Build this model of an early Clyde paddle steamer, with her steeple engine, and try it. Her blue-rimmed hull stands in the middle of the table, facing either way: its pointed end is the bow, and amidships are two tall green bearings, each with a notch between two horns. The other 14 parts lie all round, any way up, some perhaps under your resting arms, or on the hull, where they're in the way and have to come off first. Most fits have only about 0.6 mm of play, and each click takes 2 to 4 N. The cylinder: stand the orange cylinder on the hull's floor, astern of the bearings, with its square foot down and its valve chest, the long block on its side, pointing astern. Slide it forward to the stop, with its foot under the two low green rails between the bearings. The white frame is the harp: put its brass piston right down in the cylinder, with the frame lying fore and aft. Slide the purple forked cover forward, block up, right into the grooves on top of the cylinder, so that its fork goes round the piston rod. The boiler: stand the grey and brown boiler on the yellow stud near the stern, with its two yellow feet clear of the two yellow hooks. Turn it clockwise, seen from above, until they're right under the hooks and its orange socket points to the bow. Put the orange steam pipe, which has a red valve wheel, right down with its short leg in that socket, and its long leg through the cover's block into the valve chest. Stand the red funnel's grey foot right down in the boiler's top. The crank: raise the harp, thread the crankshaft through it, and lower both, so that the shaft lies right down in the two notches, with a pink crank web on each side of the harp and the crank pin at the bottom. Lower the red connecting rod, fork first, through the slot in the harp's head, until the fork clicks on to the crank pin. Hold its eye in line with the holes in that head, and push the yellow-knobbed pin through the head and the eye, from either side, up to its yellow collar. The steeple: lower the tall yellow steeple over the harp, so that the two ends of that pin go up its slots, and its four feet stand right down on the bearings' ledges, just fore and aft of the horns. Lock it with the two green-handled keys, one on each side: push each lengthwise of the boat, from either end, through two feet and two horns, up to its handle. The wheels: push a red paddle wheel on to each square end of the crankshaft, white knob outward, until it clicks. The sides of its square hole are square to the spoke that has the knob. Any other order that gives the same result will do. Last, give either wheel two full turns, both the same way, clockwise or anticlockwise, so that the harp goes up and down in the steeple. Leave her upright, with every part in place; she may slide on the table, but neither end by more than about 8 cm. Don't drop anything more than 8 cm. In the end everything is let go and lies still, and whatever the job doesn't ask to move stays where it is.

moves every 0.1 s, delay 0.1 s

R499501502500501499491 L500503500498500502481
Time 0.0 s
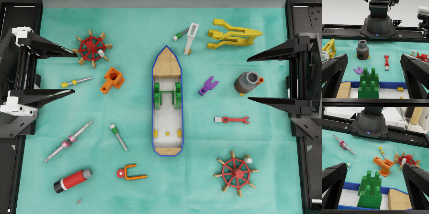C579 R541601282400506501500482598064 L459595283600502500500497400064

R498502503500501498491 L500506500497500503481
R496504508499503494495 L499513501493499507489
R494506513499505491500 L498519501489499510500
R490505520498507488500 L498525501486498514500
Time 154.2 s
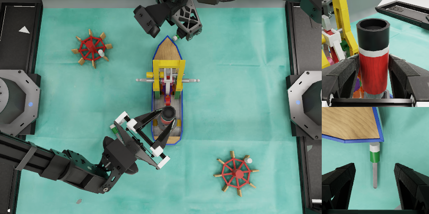C579 R510660339500600499442501582044 L502635270571503570570500428032

L502492499
L502492500
L502494499
L502496500
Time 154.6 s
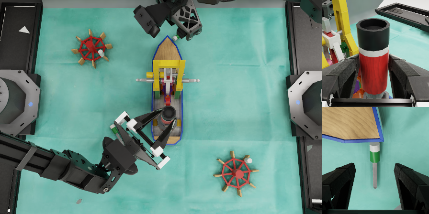C579 R510660339500600499442501582044 L503633269572501570570500428032

L501497500
L500498501
hold
hold
R500504500500500501488
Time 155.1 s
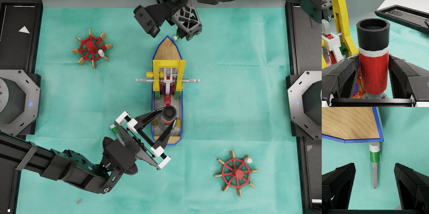C579 R510660339500600499442501582044 L503633270572501570570499428032

R500509501500500501488
R501519499499499502494 L500501500
R503527499 L500501499499500500490
R504524498
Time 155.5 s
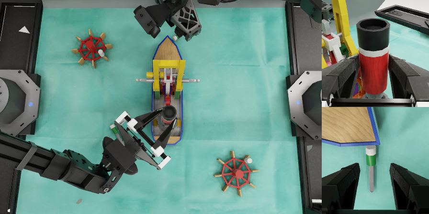C579 R509662340495600500442497581033 L503633270571501570570499429032

R504527497497500499500 L500503500
R505530496497499498500 L500505499
R505527496497499497500 L500505499
R505521496498500497500 L500508500500500502490
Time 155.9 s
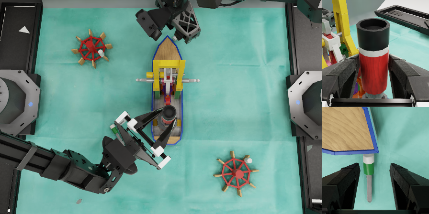C579 R509667340494600499441497581033 L503633270571501570570498429032

R505519496498500497500 L500511499
R505516496498500498500 L500514500501500503490
R506515496498500497500 L500514500
R506513496498500497500 L500512500
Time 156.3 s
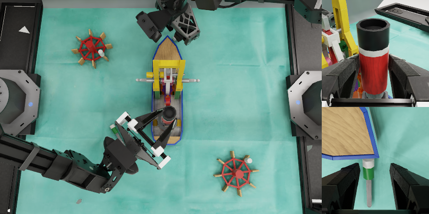C579 R509668340493600499441497581033 L503636270571502570570500429032

R506513496498500497500 L500511500
R506513497498500497500 L500511499
R504511497 L500511500501500500490
R502506498 L500510499
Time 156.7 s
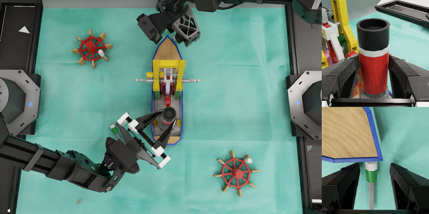C579 R510671339496600498441499581033 L503638270571502570570500429032

R501503499 L500509499501500499490
R501501499 L500507499
L500505499
L500504499
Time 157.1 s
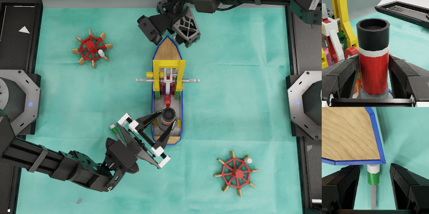C579 R510671339496600498441500581033 L503640270571500570570499429032

L500504499
L500504499
L500503499
L500502499
L500502499
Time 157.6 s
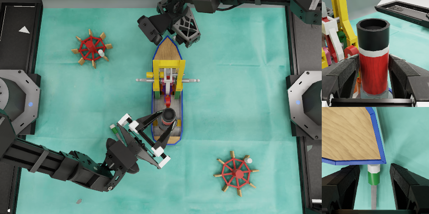C579 R510671339496600497441500581033 L503640269571500570570499429032

L500502499
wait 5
R499500500500500500468 L500501501500500500514
R500500500500500500468 L500500501500500500512
R500500500500500500482 L500499501500500500507
R500500500500500500488 L500496501
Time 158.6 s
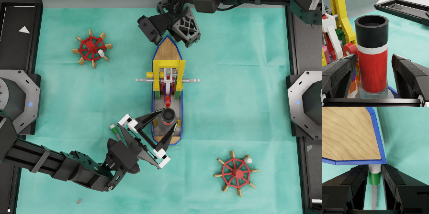C579 R510671339496600497441500581013 L503641269572501570570500428042

R500500500500500500488 L496497498
R500500500500500500488 L493497495
R500496500 L486497488
R500491500 L479498481499501499500
R499478500502502503490 L478498480494506499500
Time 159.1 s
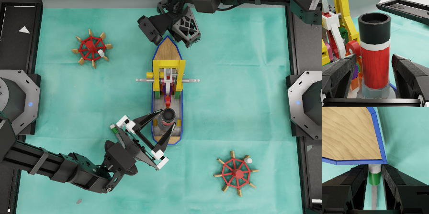C579 R511671338497600497441501581013 L500642267571501570570500429042

R499465501504504505490 L480498485490509499500
R497453502507508510490 L485498493486511499500
R498450501509511513490 L488500498484512499500
R497464500507508510490 L492500499489509499500
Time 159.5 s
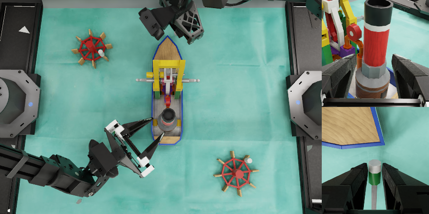C579 R511660339489599504449491585013 L494643263579510560561486422042

R497464499507508512490 L492500500487508500500
R498461498508510514490 L491501501484509500500
R496458499509513518490 L490502502480509501500
R497464498508514518490 L490503504479508501500
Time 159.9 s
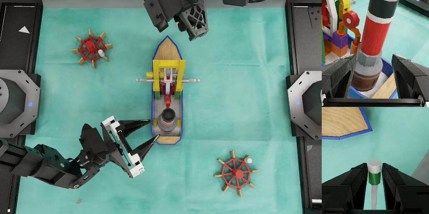C579 R511649340476596514462477590013 L492644262585521548552470420042

R497477497506515518490 L490503503479507501500
R497485497504516518490 L490504503479506502500
R497491497502515518490 L490504503478505503500
R497492496501515518490 L489505504478504503500
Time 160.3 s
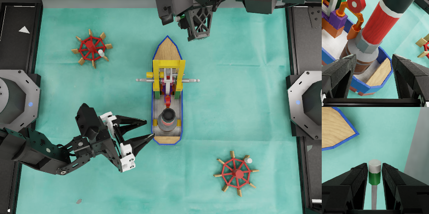C579 R510644339461589525487468594013 L489645263588534534547449428042

R497493497500514519490 L488506503479503504500
R497493496499513519490 L488506503479503504500
R496492496498513520490 L488506502479502505500
R497492496496512520490 L488507504479501506500
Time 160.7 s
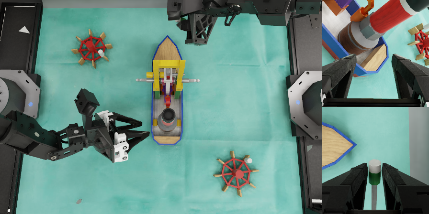C579 R510644339450581531509469595013 L486647263587544521548434442042

R497494496495511520490 L488507503479500507500
R497494497494511520490 L488507503479499507500
R497494498493510520490 L488507502479498508500
R498494498492509520490 L488508502480497509500
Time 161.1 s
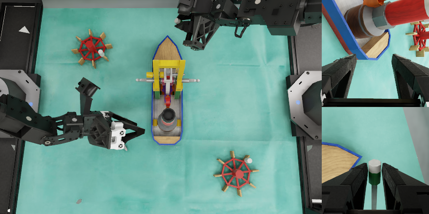C579 R509643336436569534530482594013 L482649263583556506555423466042

R499494498490509520490 L487508503481496510500
R499493499489508520490 L486508503481496511500
R500494499489506519490 L487508503481495511500
R500494498489505519490 L487508502482495512500
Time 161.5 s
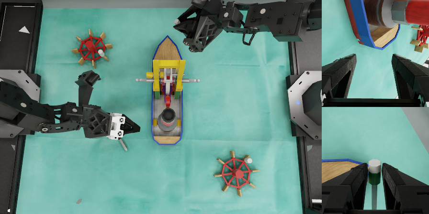C579 R509643336427559534543502590013 L479651264576565497564424487042

R499495497487505518490 L487509502484495513500
R499496498486505518490 L486508502484494514500
R500499498485504517490 L488507501485493515500
R500502497485503516490 L490505501485492515500
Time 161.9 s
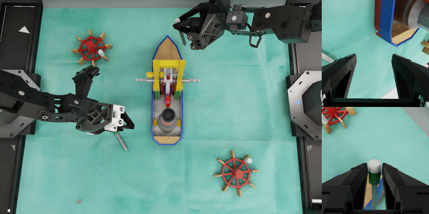C579 R509640335416546530546530584013 L473654264563576486578438510042

R500503497484502515490 L491504501486491516500
R500502497483502515490 L490504503488491516500
R501503497482501514490 L489504502490492517500
R501502497482501514490 L490504502491491518500
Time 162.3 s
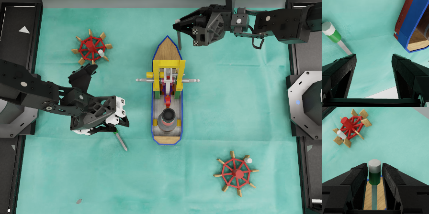C579 R509640334410535525541555573013 L469656265548585480586458529042

R501503497482500514490 L490505502493491520500
R501503496482499514490 L489507502494491521500
R501503496481498513490 L489507502496491521500
R501502497481498512490 L489507502497490521500
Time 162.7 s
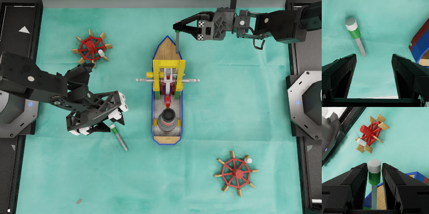C579 R509640333405524518530576557013 L465657266529593478589482542042

R501502497481498512490 L490507502499491520500
R501502496481498512490 L490507502500492520500
R501503496481497512490 L493505501500494515500
R502503497480496511490 L495503501501496511500
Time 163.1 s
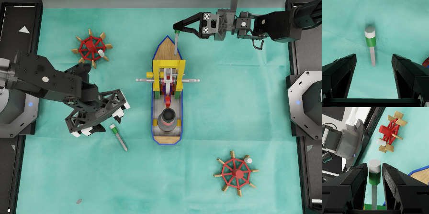C579 R509640332402514513518590540013 L462658266512597480586500550042

R502504498480495511490 L498502500500497506500
R501505498480495511490
R499508497483496509490 L500502499
R498510496486496506490
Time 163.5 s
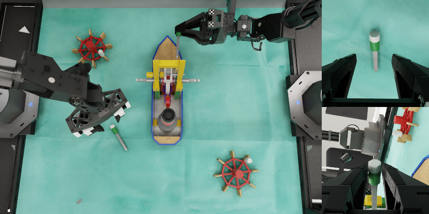C579 R510642331400504505504599513013 L461659267506598481585505553042

R499511497489497504490
R499508497493498503490
R499506495496499502490
R499504494497499502490
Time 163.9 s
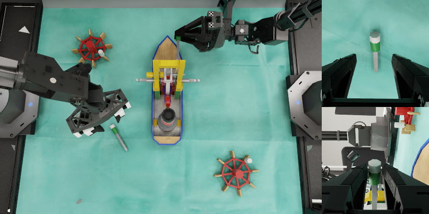C579 R510646329400501503502600503013 L461659266505598480585506553042

R499504493497499501490
R499503491
R499502489
R500503491
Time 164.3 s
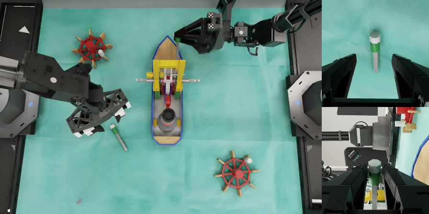C579 R509646328400501503501600501013 L461659267505598480584506553042

R501502494
R501502496
R501502496
R501502497
R501502496
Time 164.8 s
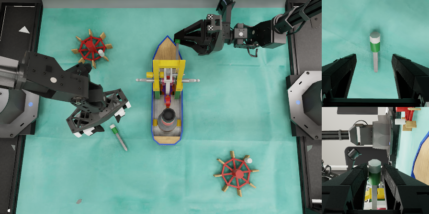C579 R509646327400501503501600500013 L461659267505598480584506553042

R500502497
R500502497
R500501498
hold
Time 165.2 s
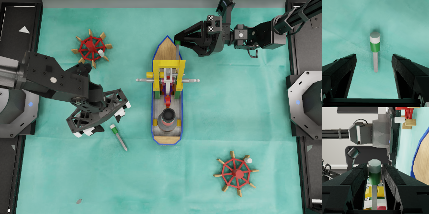C579 R509647327400501502501600500013 L461659267505598480584506553042

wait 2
L500502499
R501500500 L500504499
R502501499 L501511498501500499500
R502501498 L501517496
R502501498 L498522495501501499500
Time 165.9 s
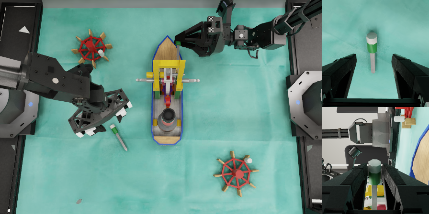C579 R510647326400501502501600500013 L463662267507598481584504554042

R502500497 L496524493
R500500496500499501490 L496522493
R499500495 L496519495
R498500493 L495514496
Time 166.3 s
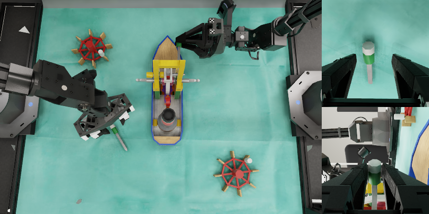C579 R510647325400500501500600500013 L463668265508598481584503554042

R498500492500498500490 L494510497
R499499490 L495506497
R500499491500500499490 L494505497
R500499488 L494504497
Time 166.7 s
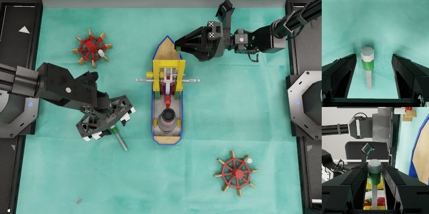C579 R510647322400500501500600499013 L463670265508598481584503555042

R499498484 L494503498
R499498479 L494503498
R498498475 L494503497
R499498478 L495503498
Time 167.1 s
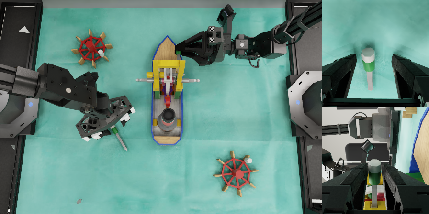C579 R509647317400500501500600499013 L463670265508598481584504554042

R499498482 L496502499
R500499485
R500498488
R500498489
